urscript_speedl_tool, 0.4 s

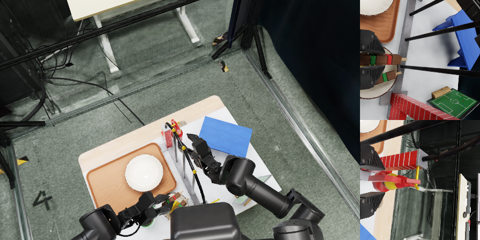R -4 1190 482, -49 51 71, 82 0 57, 40. L -76 1248 226, 57 71 41, 58 0 -81, 22. Camera 1359, -2 90 44, 100 2 0

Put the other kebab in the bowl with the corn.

speedl(in_tool([0.000, 0.000, 0.000, 0.00, 0.00, 0.00]), a=5) # right
rq_move(160) # right
speedl(in_tool([-0.012, 0.009, 0.011, 0.02, 0.00, -0.01]), a=5) # left
rq_move(255) # left
